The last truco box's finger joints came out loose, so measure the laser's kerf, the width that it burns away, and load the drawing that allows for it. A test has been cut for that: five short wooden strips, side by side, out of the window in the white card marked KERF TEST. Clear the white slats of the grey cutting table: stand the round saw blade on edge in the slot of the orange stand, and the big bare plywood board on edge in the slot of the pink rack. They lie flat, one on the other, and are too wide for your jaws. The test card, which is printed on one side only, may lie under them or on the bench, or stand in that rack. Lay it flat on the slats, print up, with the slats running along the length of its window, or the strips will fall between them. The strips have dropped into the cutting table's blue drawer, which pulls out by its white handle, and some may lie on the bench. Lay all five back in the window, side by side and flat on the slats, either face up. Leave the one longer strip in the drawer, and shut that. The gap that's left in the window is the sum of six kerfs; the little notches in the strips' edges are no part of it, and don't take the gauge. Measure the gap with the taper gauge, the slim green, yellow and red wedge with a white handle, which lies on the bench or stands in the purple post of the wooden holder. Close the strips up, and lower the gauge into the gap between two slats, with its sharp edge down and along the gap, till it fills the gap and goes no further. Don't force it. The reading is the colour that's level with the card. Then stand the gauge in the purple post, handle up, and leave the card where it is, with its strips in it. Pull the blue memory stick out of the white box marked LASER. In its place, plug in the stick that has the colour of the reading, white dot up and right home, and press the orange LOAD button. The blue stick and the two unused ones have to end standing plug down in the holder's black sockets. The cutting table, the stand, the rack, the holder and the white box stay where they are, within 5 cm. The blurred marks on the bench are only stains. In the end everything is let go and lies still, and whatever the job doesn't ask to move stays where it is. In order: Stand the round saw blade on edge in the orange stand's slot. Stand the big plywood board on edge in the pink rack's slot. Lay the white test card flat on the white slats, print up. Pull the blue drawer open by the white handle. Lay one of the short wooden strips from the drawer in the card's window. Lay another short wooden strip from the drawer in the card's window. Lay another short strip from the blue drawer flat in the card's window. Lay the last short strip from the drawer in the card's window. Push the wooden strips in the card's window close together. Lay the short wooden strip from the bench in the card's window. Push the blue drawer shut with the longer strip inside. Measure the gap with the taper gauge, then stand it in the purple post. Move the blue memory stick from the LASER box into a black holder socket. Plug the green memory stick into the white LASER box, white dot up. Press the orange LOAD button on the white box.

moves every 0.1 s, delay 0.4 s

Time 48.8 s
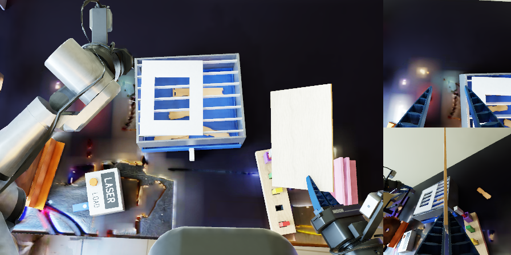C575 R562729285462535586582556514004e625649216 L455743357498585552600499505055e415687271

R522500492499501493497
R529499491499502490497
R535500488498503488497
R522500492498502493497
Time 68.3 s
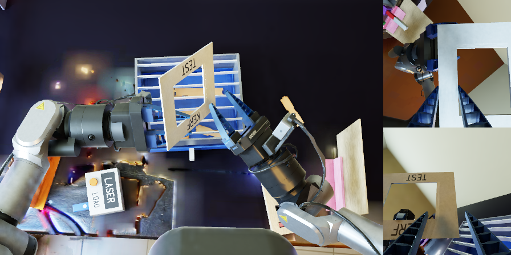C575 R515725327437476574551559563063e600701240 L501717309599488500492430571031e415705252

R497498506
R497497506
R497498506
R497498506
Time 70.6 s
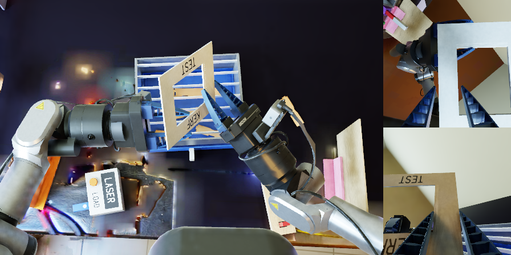C575 R510723332436477574551559563043e596702244 L500717310599488500491430570044e415705252

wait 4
L486502500
L472504500
L472506501506502504500
L482507500512505508500
L487505501515506510500
L487506501515506511500e490479517
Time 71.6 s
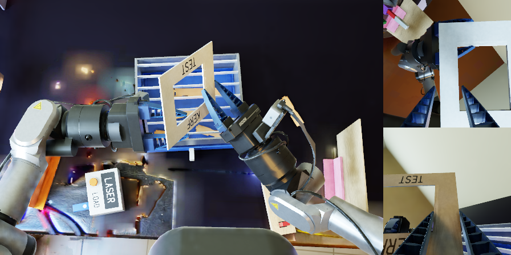C575 R510723332437476574551559563043e596702244 L497717309599487499492430570045e414704253

L487507501514507511500e490477516
L486507501514507512500
L487507500515506511500
L487506500515507511500
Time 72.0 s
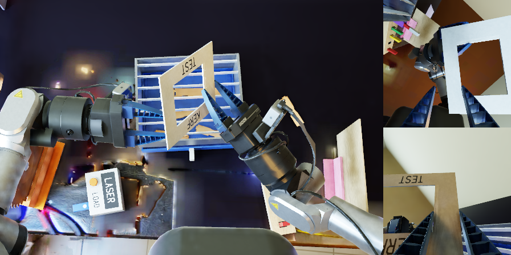C575 R510723332437476574551559563043e596702244 L489720309600499492504418557045e411699257

L488506499514507511500
L488505500515507510500
L487507500515506510500e488478505
L487506500516506510500e486477504
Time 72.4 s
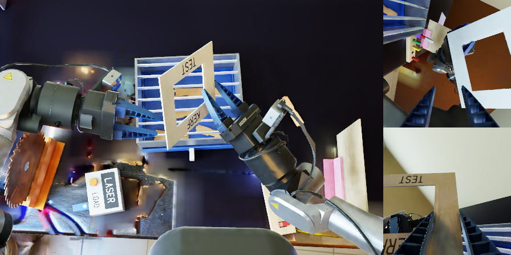C575 R510723332437476574551559563043e596702244 L484723310597517484522410538045e408692262

R502507499497503493490 L486507499516507509500
R504515498494506486490 L487507499517507507500
R505518496493507485490 L487507501517506506500
R505518496493507486490 L487506501517506506500
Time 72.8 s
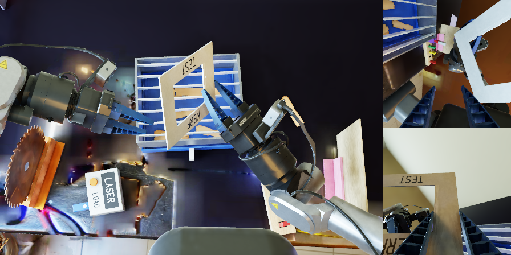C575 R510723332437476574551559563043e597702243 L479726310592535482537408514045e404685263

R505518497492507486490 L487506500516506506500e488484495
R505514498493507490490 L487506500517506506500e487483494
R504509497495505493490e491511479 L492504499509504504500
R503513496493505491490 L493504499509504504500
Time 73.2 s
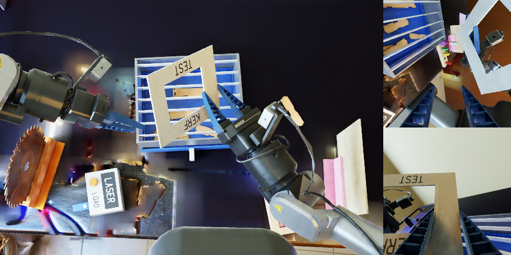C575 R511729332440494580567551554043e599703237 L473728310586548483547412488045e400680262

R503516496491506487490 L489507500514506506500
R501518495490506485490 L486507500517506506500
R499516495491505485490 L487506500517506506500
R499515496491505486490 L486506500517506505500
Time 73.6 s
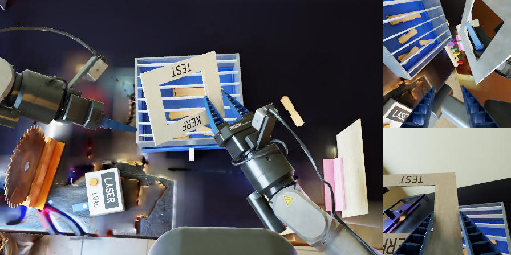C575 R513735332448511585579544543043e596708228 L469730311582556487550420467045e396675260

R500515497492506486490 L487505501518506503500
R500514498491506487490 L487507500517506502500
R499515497489506488490 L487507499517506502500
R499514498489506488490 L487506500517505501500
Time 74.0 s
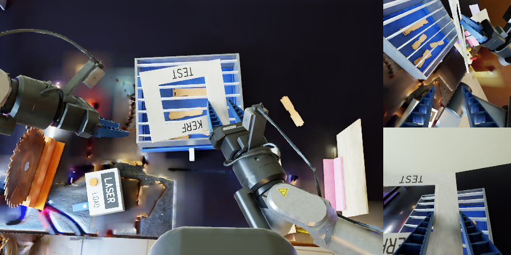C575 R516743330462533586591531528043e598703239 L464733311576565495552435445045e392672256

R499515497489506488490 L486506500518506501500
R500515498489506488490 L486507499517506501500
R499514499490506489490 L487506499516505501500
R497506501495503494490 L492504499510502501500
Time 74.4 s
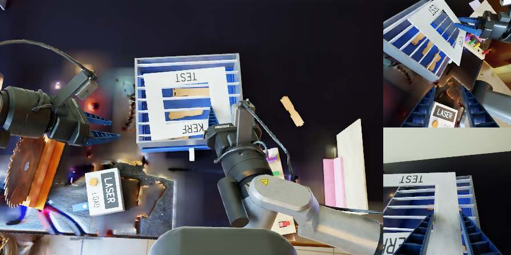C575 R518750329479553582598516515043e593703248 L459735312574567506547454425045e388671249

R497504501 L493503499509502501500
R500506500 L493503500511504501500
R499507499 L492504500510504500500
R499506498 L496502500506502500500
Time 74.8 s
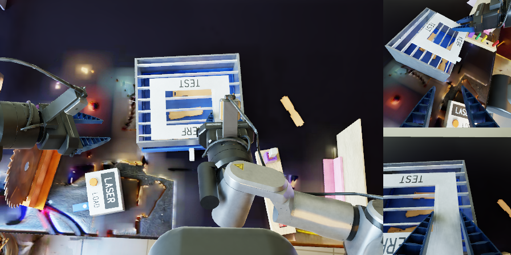C575 R519757328496567574600501505043e583704255 L454738312574565516541474413045e385672242

R499505498 L496502501504501500500
R498505499 L496502501506502500500
R498506499 L495502500507502500500
R498506498 L494503500507502500500
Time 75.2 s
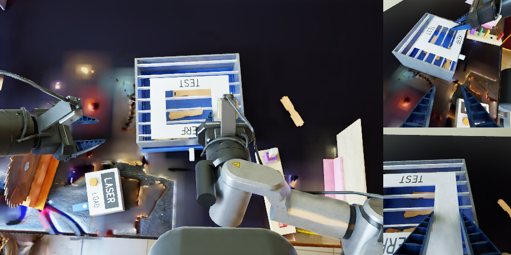C575 R519758328497567574600500505043e582705255 L451739312575563521537487408045e384673238

R499506498 L495502500507502500500
R498504498 L498501500504500500500
R498502499 L500501500
R498502499 L501500500
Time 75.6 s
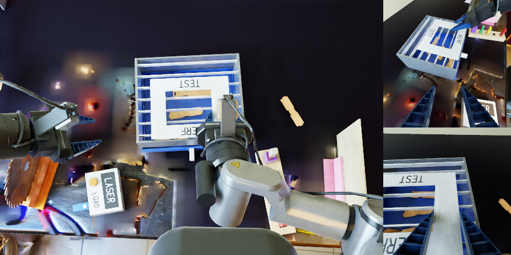C575 R519760329497567574600500505043e582705255 L449740312575562524533496406045e383674236

R499502499
R498501498
R498501498
R498501499
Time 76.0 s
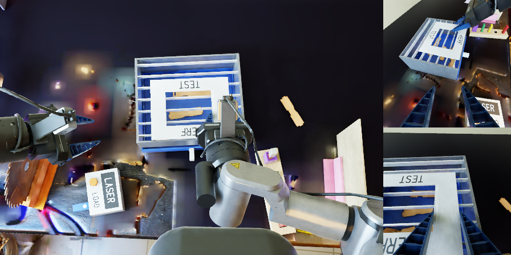C575 R519760328497567574600500505043e582705254 L449740312575560526533500406045e383674234

R499501499
R499501499
R499501499
R499501499
R499501499
R499501499
hold
hold
R499500499500500500514
R499500499500500500514
R500500500500500500512
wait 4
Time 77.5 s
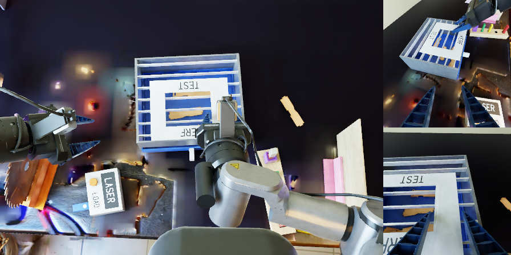C575 R518761328496567574600500505054e582705254 L449740312575560526533500406045e383674234

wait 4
R499489498497500499500
R498477497495500499500
R487479490491500500500
R480491480487500500500
R480496483490499500500
R481497483491500500481
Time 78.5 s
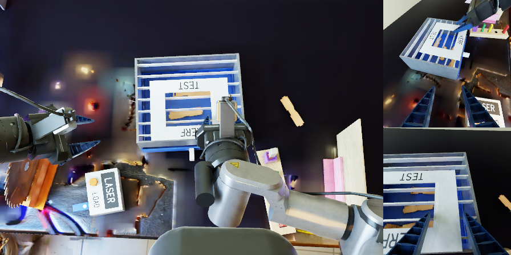C575 R519759326497570571600499505055e581705255 L449740312575560526533500406045e383674234

R479500477487500499481
R478499479488499500489
R481508483487500500500
R482519480483500499500
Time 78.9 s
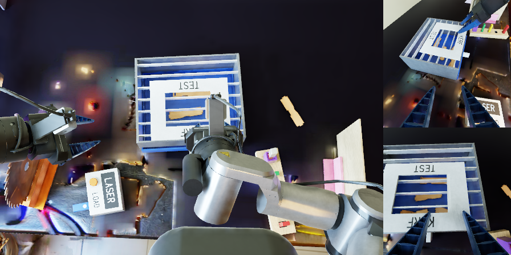C575 R513756319498581559600499505051e575704260 L449740312575560526533500406045e383674234

R488513488489500499500
R494517496491500499500e492492510
R496527497488500499500e493491512
R499528500489500498500
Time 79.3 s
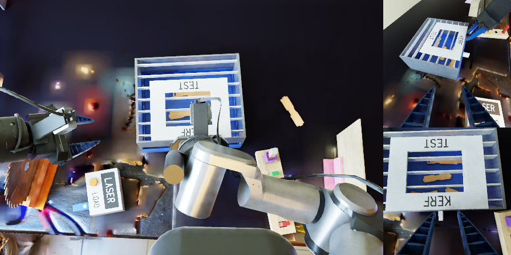C575 R505760310498591541600500505037e567704262 L449740312575560526533500406045e383674234

R499515501494500499500
R498512500496500500500
R497514501497500500500
R498515500497500500500e497495505
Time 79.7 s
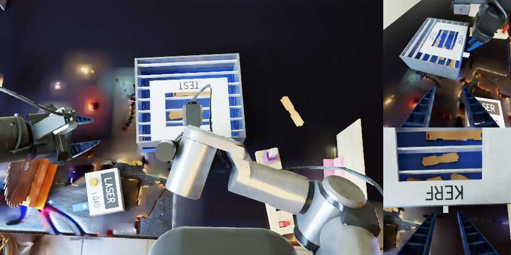C575 R502769306499597525600500506037e562703265 L449740312575560526533500406045e383674234

R498513499497500500500e498494506
R502509503
R501508502
R498506500
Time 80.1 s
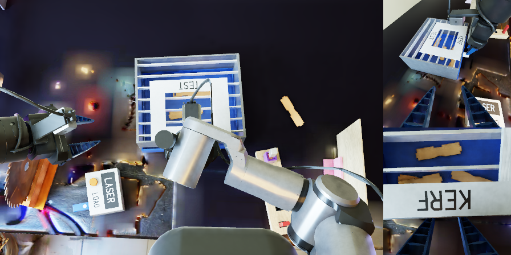C575 R501775306499598518600500505037e559702266 L449740312575560526533500406045e383674234

R499506499
R499507499
R499507499
R499505499e500497503
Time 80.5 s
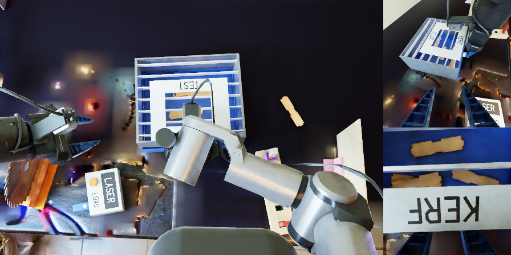C575 R502779306500599517600499505037e559701267 L449740312575560526533500406045e383674234

R499503500500499500464e501496504
R501500503501499500464
R501499502501500500478
R500500501500500500489
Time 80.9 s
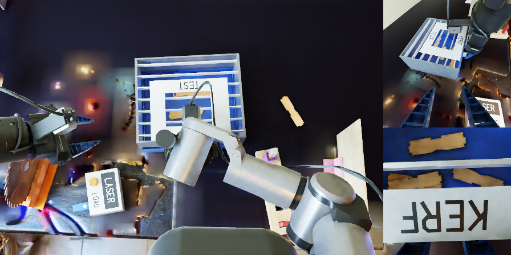C575 R501782306499599517600500505037e558702266 L449740312575560526533500406045e383674234

R500499501500500500489
R500499501500500500489
hold
hold
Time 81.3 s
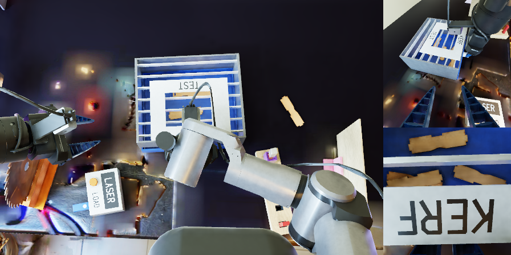C575 R501782306499599517600500506012e559701267 L449740312575560526533500406045e383674234

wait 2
R500500494
R501500487
R502500475
R502500466
R502500470
R502500470
R502500466
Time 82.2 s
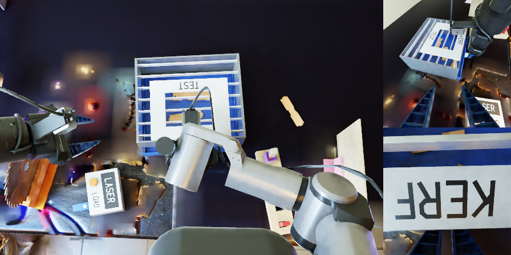C575 R502782302499599517600500505012e560702266 L449740312575560526533500406045e383674234

R502500469
R502500469
R502500465e507504493
R502500469e506502496
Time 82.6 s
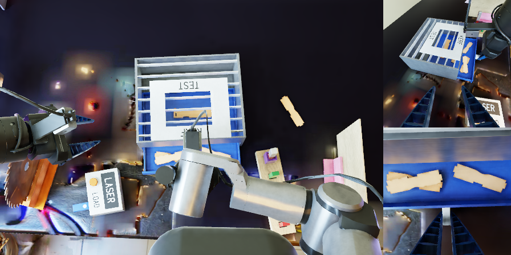C575 R502782290499599517600500505012e564705262 L449740312575560526533500406045e383674234

R502499469
R502499465
R502500469
R501500479
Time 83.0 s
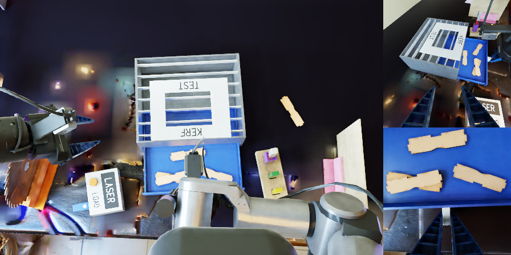C575 R503782277499599517600500505012e567708257 L449740312575560526533500406045e383674234

R501500485
R500500491500500500517e500498504
R500499495500500500517e499496506
R500499500500499500514
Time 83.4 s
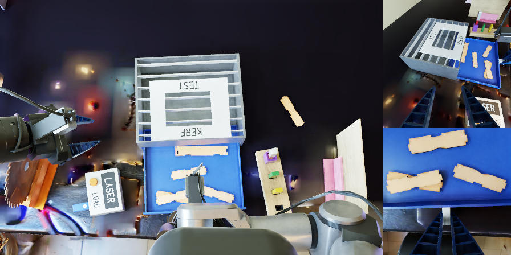C575 R504782266499599517600500505012e568710254 L449740312575560526533500406045e383674234

hold
hold
hold
hold
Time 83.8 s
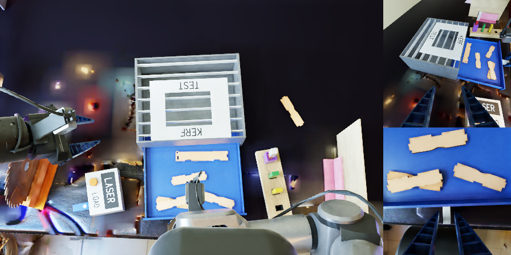C575 R504782263499599517600500505026e568710255 L449740312575560526533500406045e383674234

R500487501
R500472502
R497465513
R497465522
R498479517e498484521
R499492507e499489514
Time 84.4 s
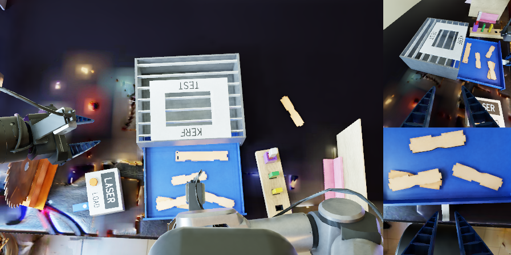C575 R504779263500599516600499506028e568709256 L449740312575560526533500406045e383674234

R501499502
hold
hold
hold
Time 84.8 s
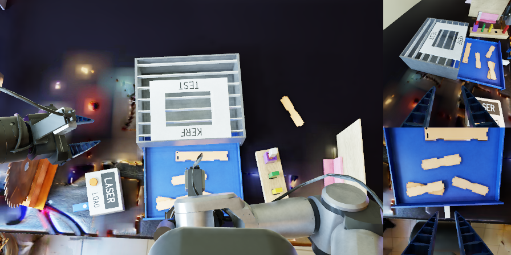C575 R504768268499599516600500505028e568705262 L449740312575560526533500406045e383674234

R503502506503492501507
R506503512506484501507
R509504515507482501500
R508503514506482502500e520480513
R509503512506483502500e520480512
R509503512507482501500
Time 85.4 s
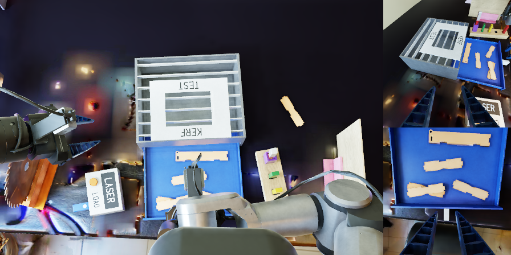C575 R504769270497598519599501514032e570702264 L449740312575560526533500406045e383674234

R508504507506482502500
R508504504506482503500
R510504500505482504500
R510504498505482504500
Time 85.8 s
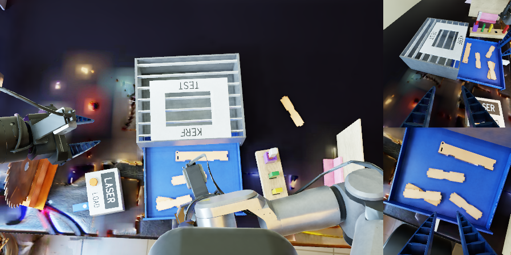C575 R507770275488596526592501539034e579696267 L449740312575560526533500406045e383674234

R510504498505483503500
R509504498505483503500
R509504500504483504500
R510504502503482505500
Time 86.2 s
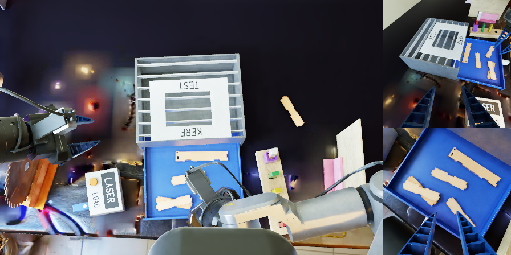C575 R510771277475592530578501563034e588690266 L449740312575560526533500406045e383674234

R510504505503482505500
R511505507503483505500
R509505507503483505500
R510506506504483505500
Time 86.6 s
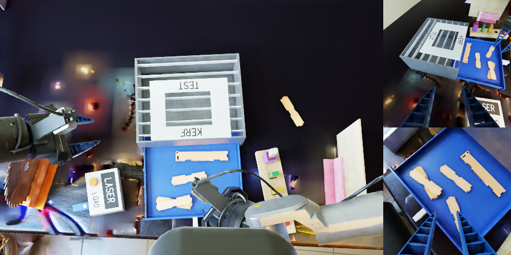C575 R512773276461588527558501581034e598684264 L449740312575560526533500406045e383674234

R507507505502490503500e506496496
R505509503
R500507501
R500506500
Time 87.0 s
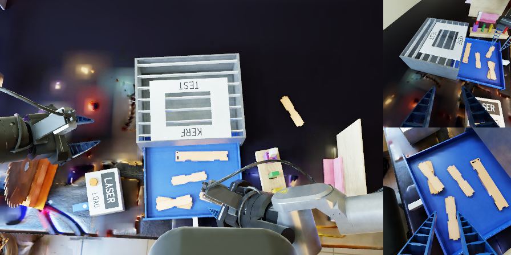C575 R515774277448583519535501594034e604676263 L449740312575560526533500406045e383674234

R500506500
R499506500501499500500
R499505500
R498502500
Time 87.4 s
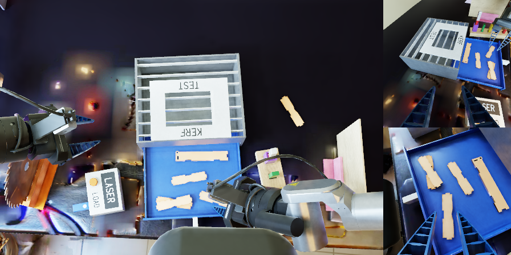C575 R517777279446582517530500596034e605676262 L449740312575560526533500406045e383674234

hold
hold
hold
hold
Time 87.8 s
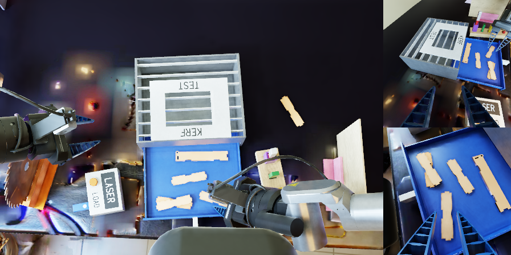C575 R517779279446582517529499596034e604677261 L449740312575560526533500406045e383674234

hold
R500503500
R500506500
R499506500
R498505500
R498506501
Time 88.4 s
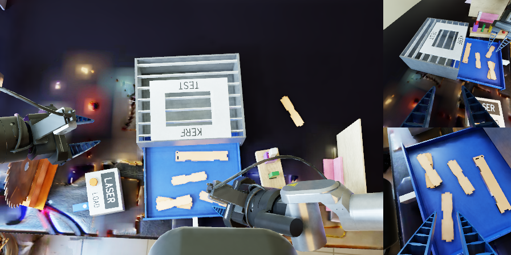C575 R517779279446582517529499596034e604677261 L449740312575560526533500406045e383674234

R499504500
R500503500
R500502500
R500503500e502505494
